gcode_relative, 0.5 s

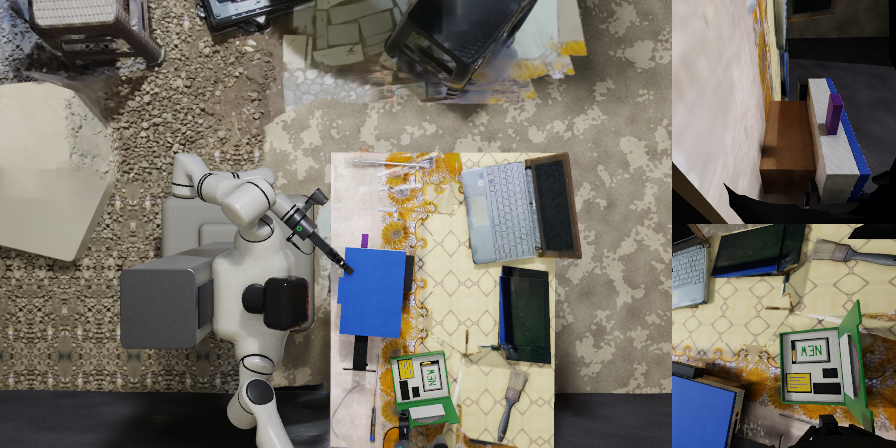R 360 -310 182, 9 34 -94, 13 -94 -33, 0. L 217 47 80, 73 -68 0, 0 0 100, 35. Camera 201 215 1998, -1 -3 -100, 100 0 -1

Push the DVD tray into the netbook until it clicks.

T1 G91 G1 X-55.8 Y29.4 Z-27.3 A6.0 B2.5 C0.3 S0.0
T2 G91 G1 X0.0 Y0.0 Z0.0 A0.0 B0.0 C0.0 S21.5
